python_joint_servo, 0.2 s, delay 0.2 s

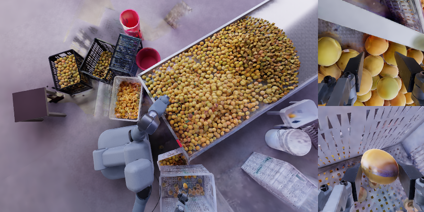R joints -140 27 116 123 38 -23 -64, 338 -347 130, 48 46 -75, 85 -47 25, 45. L joints 83 77 10 -121 -1 -31 13, 220 510 64, -15 24 -96, -65 70 28, 42. Camera 197 291 1417, 3 11 -99, 98 -18 1
right.servo_j([-2.448, 0.471, 2.019, 2.145, 0.658, -0.403, -1.109])
right.gripper.move(0.045)
left.servo_j([1.457, 1.345, 0.178, -2.105, -0.021, -0.543, 0.223])
left.gripper.move(0.042)

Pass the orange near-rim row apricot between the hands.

right.servo_j([-2.503, 0.422, 1.919, 2.153, 0.591, -0.394, -1.015])
right.gripper.move(0.041)
left.servo_j([1.515, 1.281, 0.134, -2.071, -0.184, -0.483, 0.359])
left.gripper.move(0.041)
